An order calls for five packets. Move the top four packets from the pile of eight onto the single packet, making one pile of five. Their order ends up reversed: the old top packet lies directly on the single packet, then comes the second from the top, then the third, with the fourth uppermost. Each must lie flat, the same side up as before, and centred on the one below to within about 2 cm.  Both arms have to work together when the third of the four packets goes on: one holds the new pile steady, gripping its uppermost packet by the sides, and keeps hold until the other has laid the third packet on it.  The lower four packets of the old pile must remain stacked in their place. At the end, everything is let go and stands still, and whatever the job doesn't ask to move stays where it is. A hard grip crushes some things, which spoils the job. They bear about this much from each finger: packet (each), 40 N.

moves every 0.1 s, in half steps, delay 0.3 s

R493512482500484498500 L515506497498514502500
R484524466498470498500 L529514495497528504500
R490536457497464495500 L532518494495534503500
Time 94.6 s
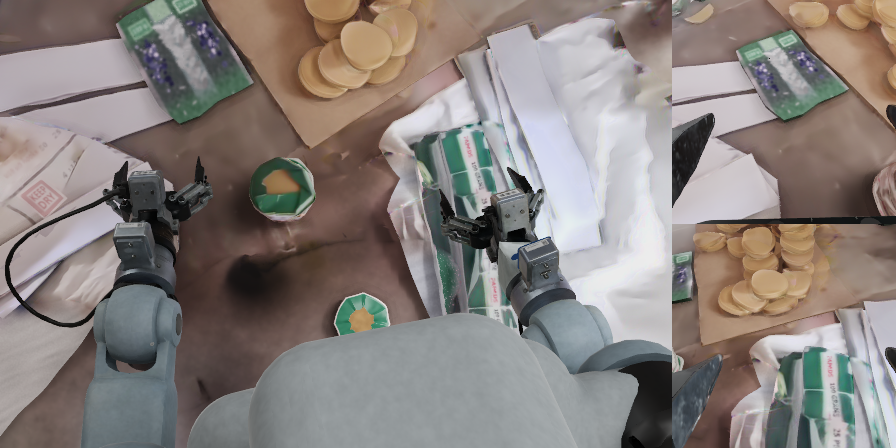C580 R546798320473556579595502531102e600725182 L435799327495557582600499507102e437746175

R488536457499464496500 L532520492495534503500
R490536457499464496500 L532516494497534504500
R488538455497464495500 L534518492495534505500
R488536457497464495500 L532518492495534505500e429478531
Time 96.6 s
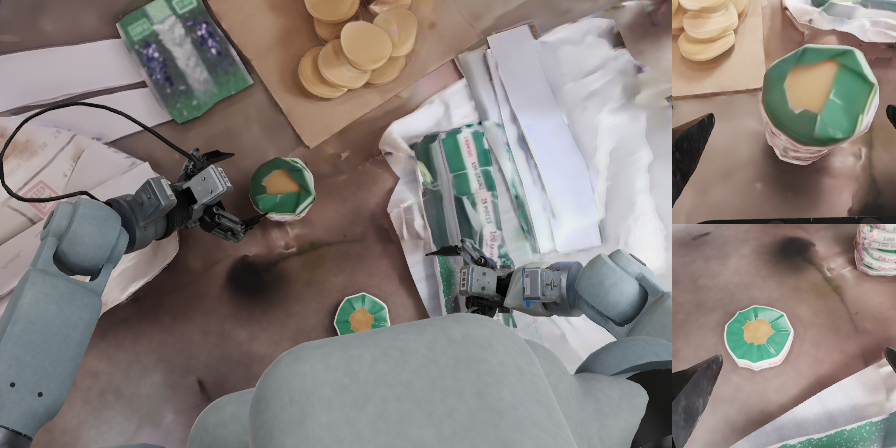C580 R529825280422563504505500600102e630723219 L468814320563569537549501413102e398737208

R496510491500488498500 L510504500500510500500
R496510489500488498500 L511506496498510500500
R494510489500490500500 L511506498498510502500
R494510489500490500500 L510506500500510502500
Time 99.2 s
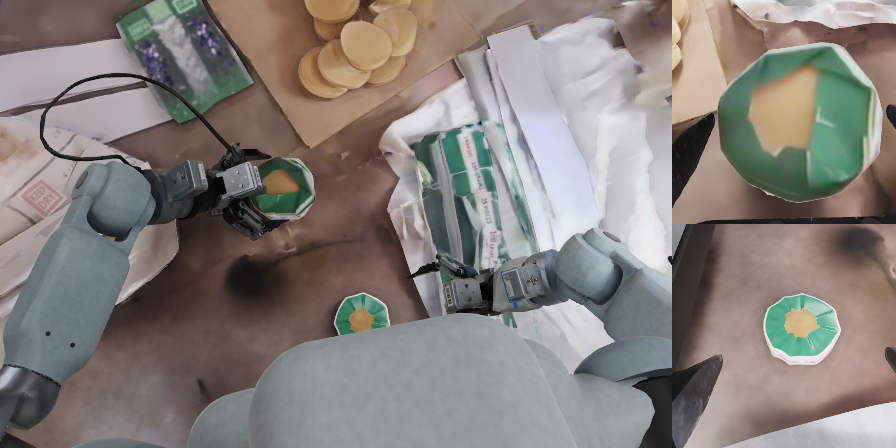C580 R526831272425564484480500598102e627729227 L478824320567571520528500404102e402742223

L500500500500500500493
L500500500500500500493
L500500500500500500486
L500500500500500500486
L500500500500500500486
L500500500500500500486
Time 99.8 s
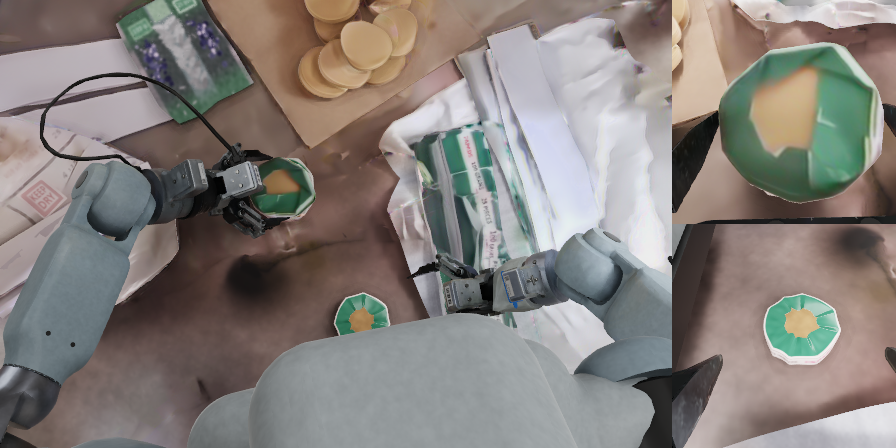C580 R526831272425564484480500598102e627729227 L478824320567571520528500404095e402742223

L500500500500500500493
L500500500500500500493
L503476494500500500493
L506452489
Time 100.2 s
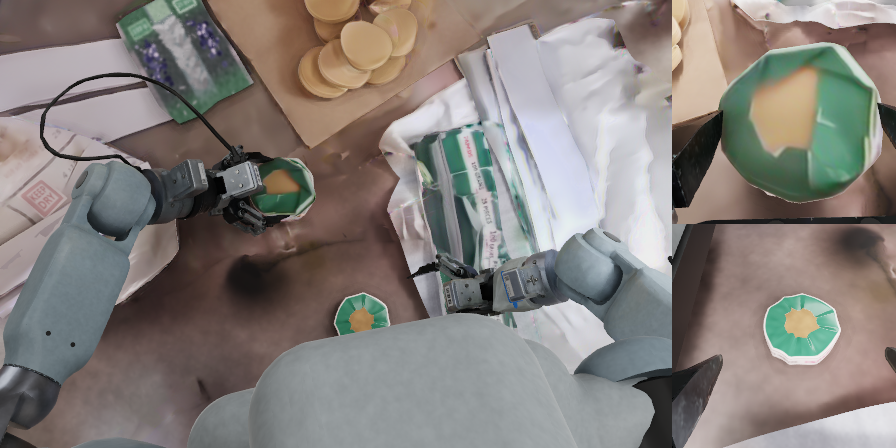C580 R526831272425564484480500598102e627729227 L478824320567571520528500404090e402742223

L506460491
L505482497
hold
hold
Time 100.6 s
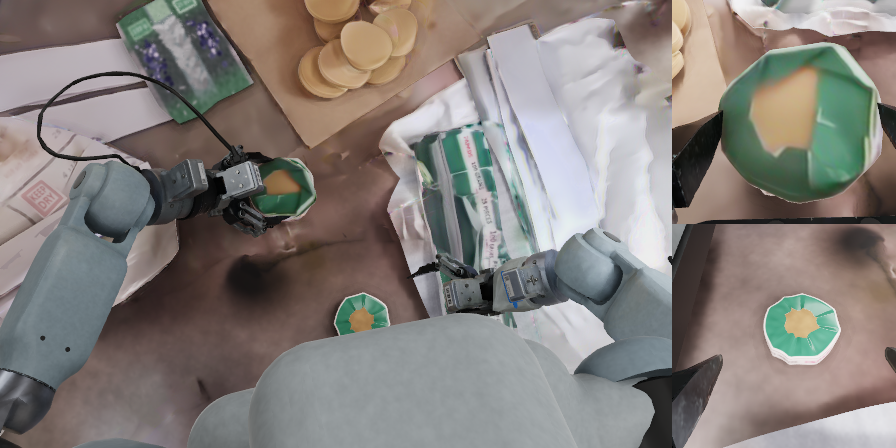C580 R526831272425564484480500598102e627729227 L478819319567571520529500404090e401741222

hold
L515498472
L532496449
L528498456
L528502456
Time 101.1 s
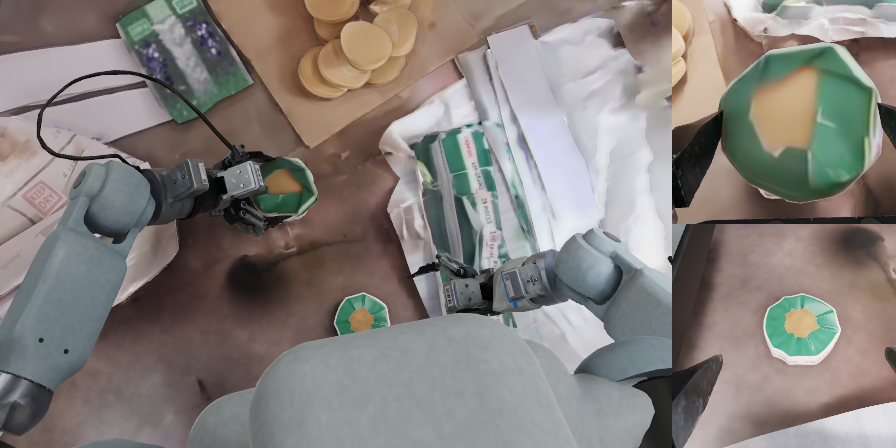C580 R526831272425564484480500598102e627729227 L479818319567571521529501404090e400740220

L530508451
L541510434
L543514433
L543518435
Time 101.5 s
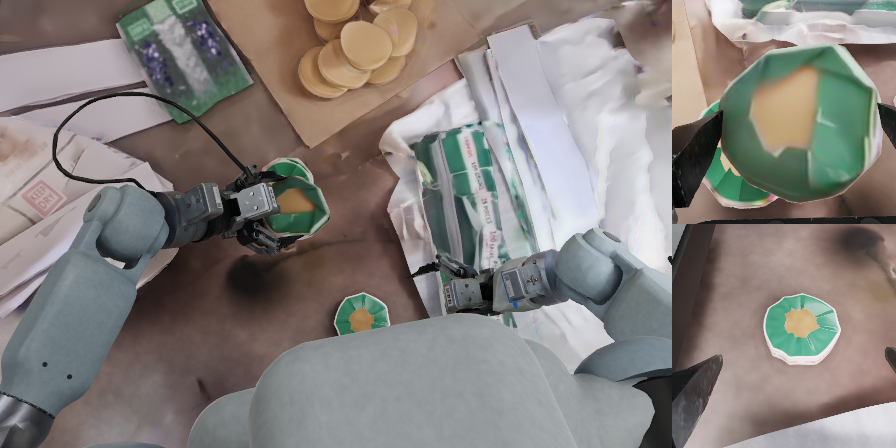C580 R526831272425564484480500598102e627729227 L484818310567571521529501404090e400740214

L543522435
L540526438
L542528439
L542528441
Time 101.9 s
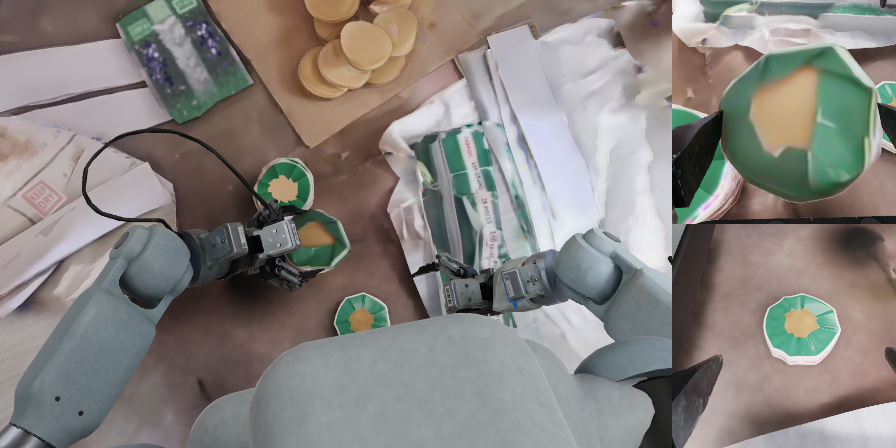C580 R526831272425564484480500598102e627729227 L492821298567571521529501404090e401739207

L542534441
L539538444
L537542444
L534548449
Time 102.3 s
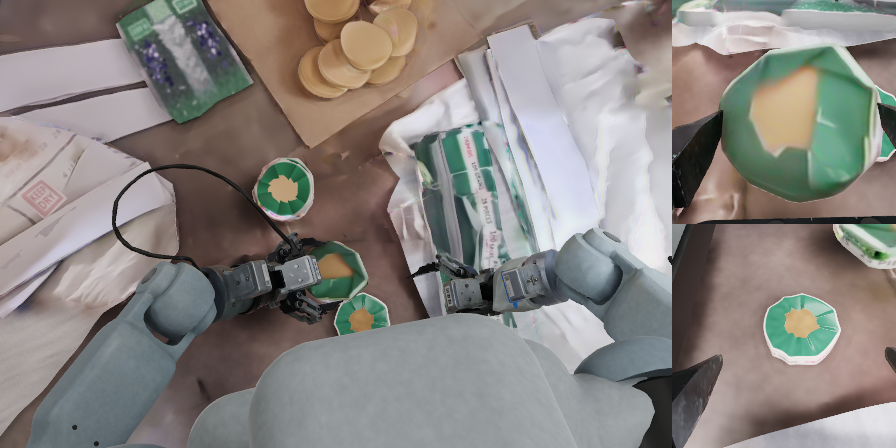C580 R526831272425564484480500598102e627729227 L499827287567571521529501404090e403740201

L529550455
L524546460
L516534470
L512528480
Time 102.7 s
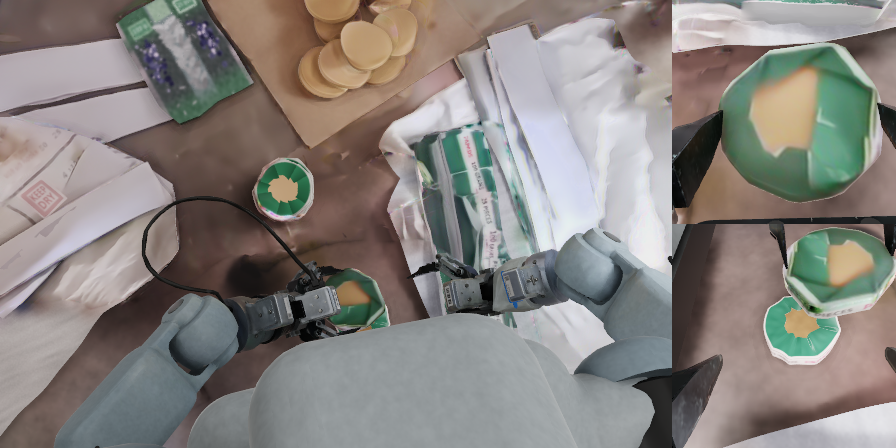C580 R526831272425564484480500598102e627729227 L506836277567571521529501404090e407741196

L508528487
L508526489
L508522491
L505518493
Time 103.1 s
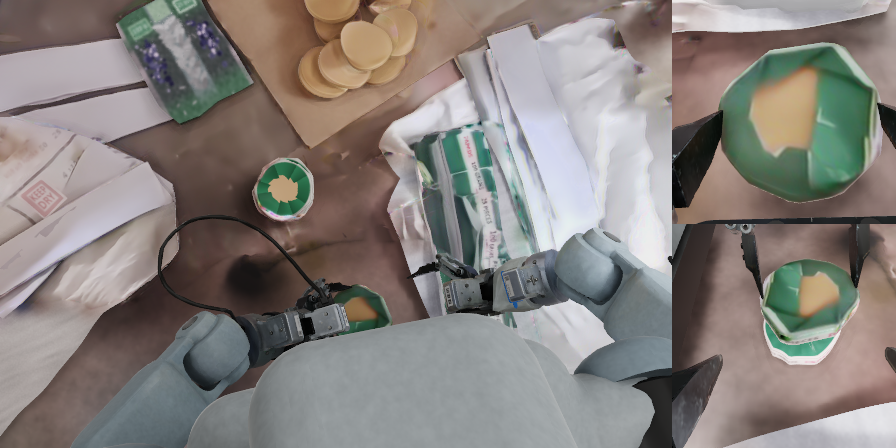C580 R526831272425564484480500598102e627729227 L509842273567571520529501404090e410743195

L505516495
L502514498
L504514499
L502514500
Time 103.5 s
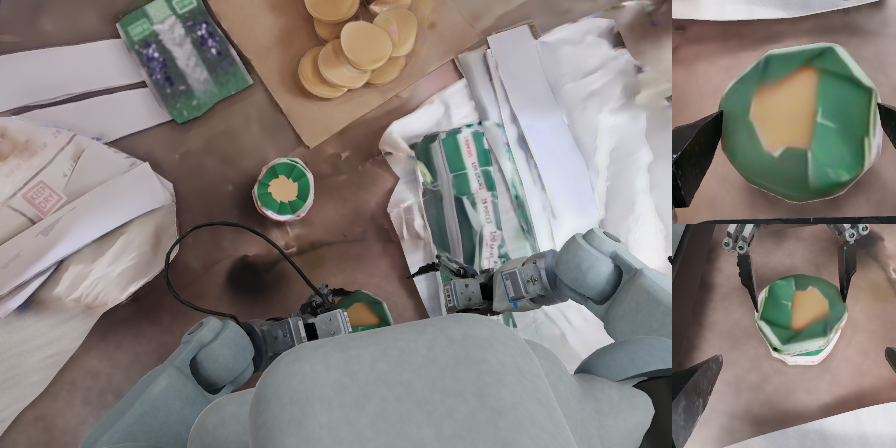C580 R526831272425564484480500598102e627729227 L510847271567571520529500404090e412744195

L502508500
hold
hold
hold
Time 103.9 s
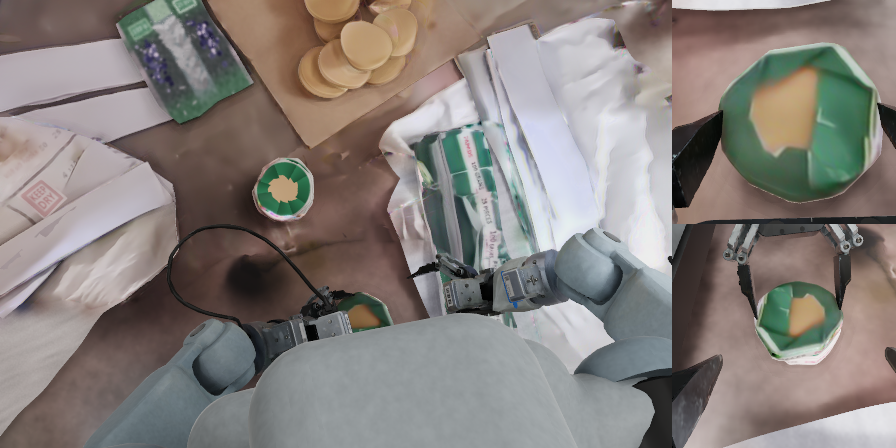C580 R526831272425564484480500598102e627729227 L510849270567571520529500404090e413745195

L502500502500500498514
L502500500500500500513
L500500500500500500510
hold
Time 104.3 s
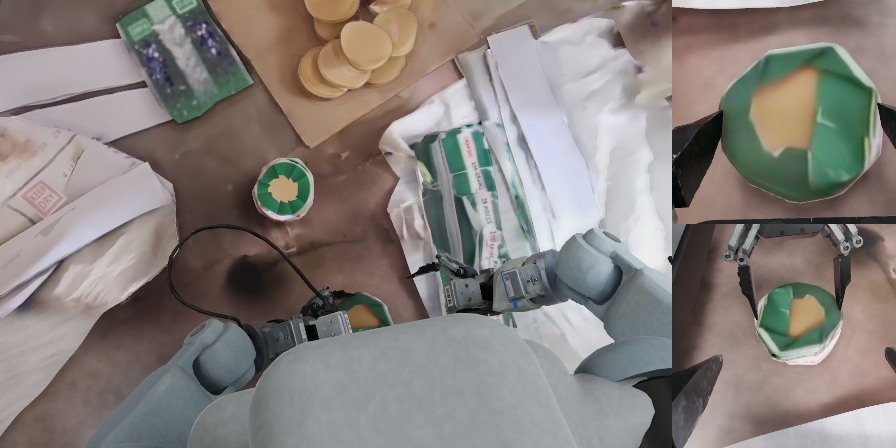C580 R526831272425564484480500598102e627729227 L510849270568571520528500404090e413745195

hold
hold
hold
L489474506
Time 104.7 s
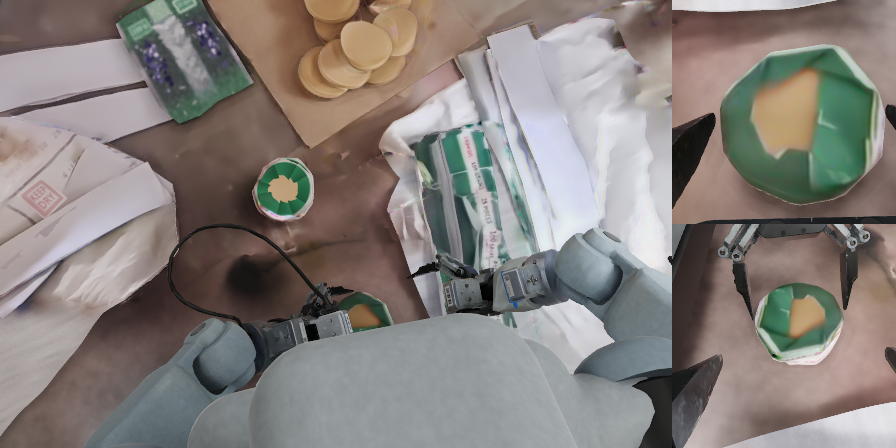C580 R526831272425564484480500598102e627729227 L510849271568571520528500404101e413745196

L479448514
L464430540
L459422555
L450426572
L449430578
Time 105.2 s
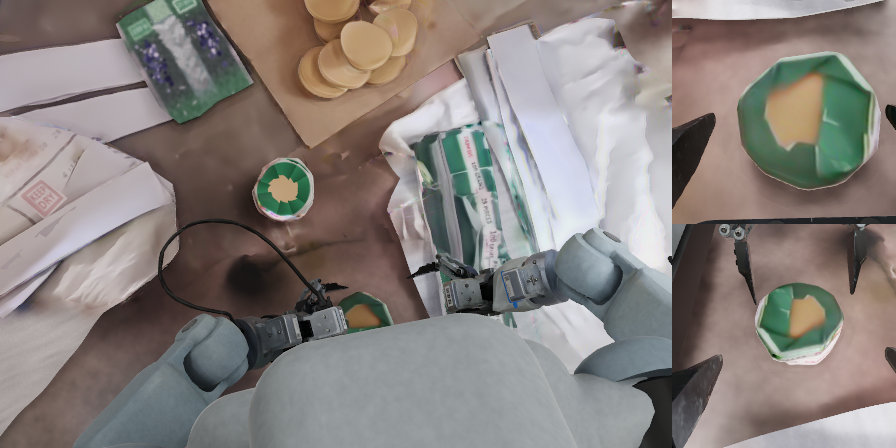C580 R526831272425564484480500598102e627729227 L507843272568571519528499404101e410743196

L453446575
L459458568
L463468558
L458472559
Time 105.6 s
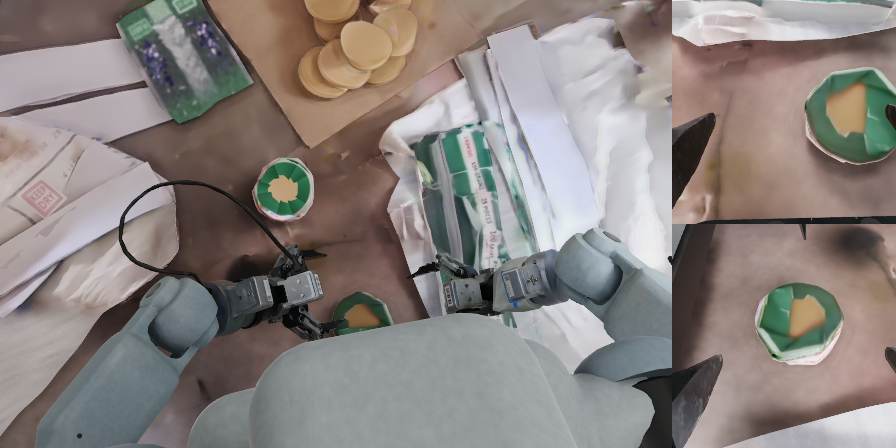C580 R526831272425564484480500598102e627729227 L498830285568571519528499404101e403740200

L456476561
L456480561
L456486563
L456492563
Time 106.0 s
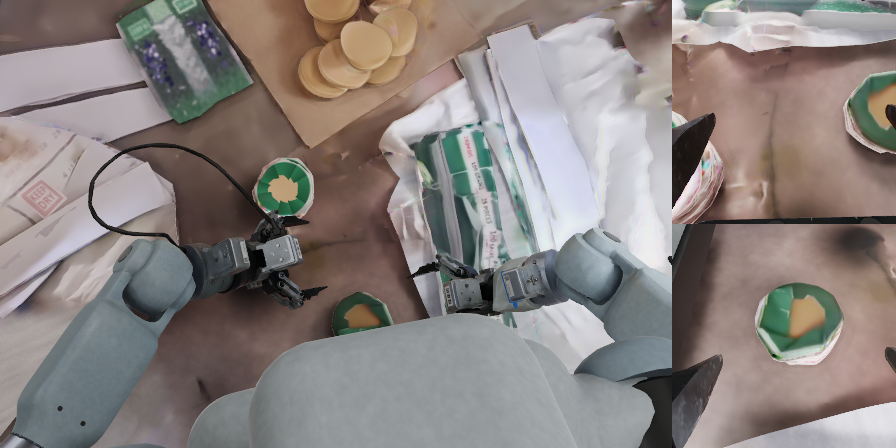C580 R526831272425564484480500598102e627729227 L492823296568570520528500404101e401739206

L460494562
L474496540
L478500530
L481504527
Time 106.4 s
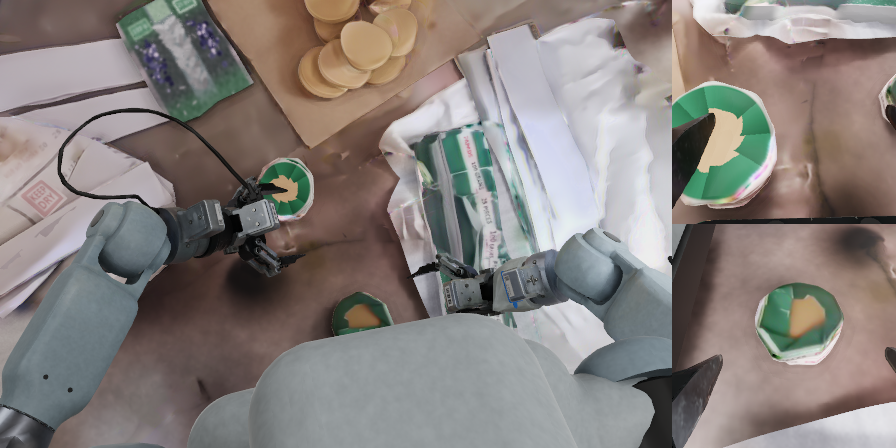C580 R526831272425564484480500598102e627729227 L484820308568571520528500404101e400739213

L480506529
L485504526
L488504518
L491502515
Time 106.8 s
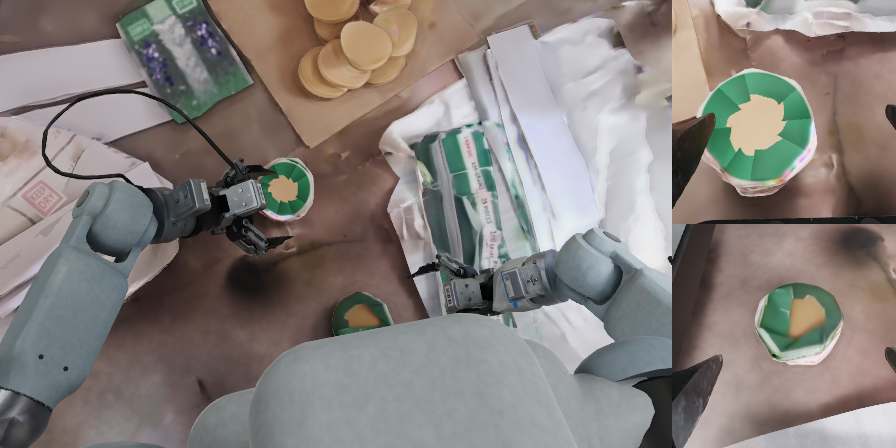C580 R526831272425564484480500598102e627729227 L479820314568571520528500404101e400740217

L492504513
L491502515
L492502513
L494502511
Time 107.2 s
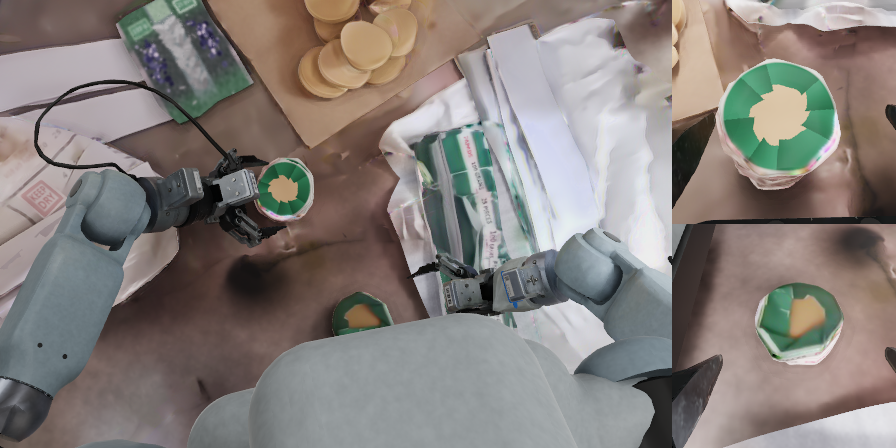C580 R526831272425564484480500598102e627729227 L477821317568571520528500404101e401740220

L497502506
hold
hold
hold
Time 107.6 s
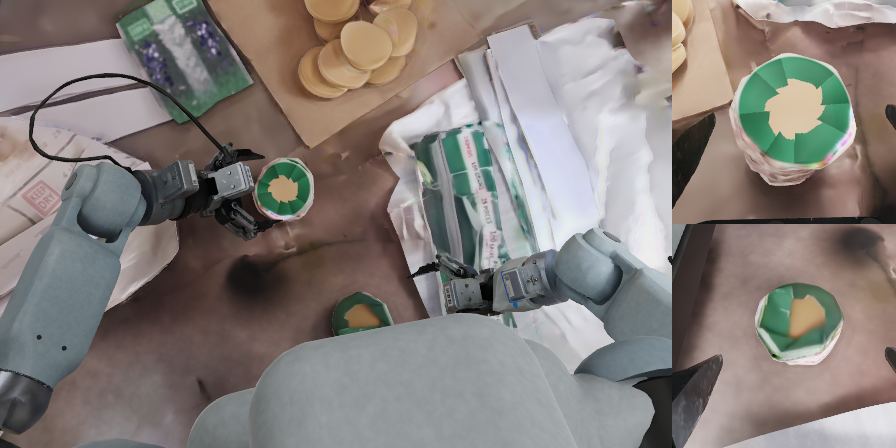C580 R526831272425564484480500598102e627729227 L475822320568571520529500404101e401741221

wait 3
L506510501
L511518504
L511522504
L507518505
L503516505
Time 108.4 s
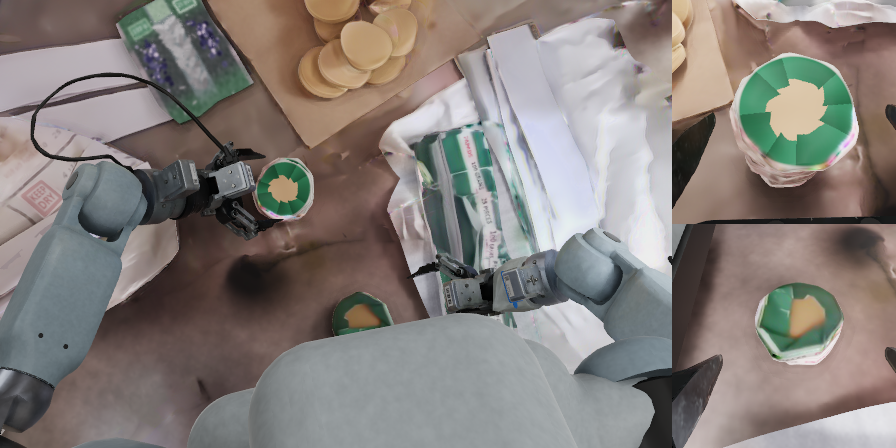C580 R526831272425564484480500598102e627729227 L476823320568571520528500404101e402741222

L505514505
L506514503
L506514503
L502510502
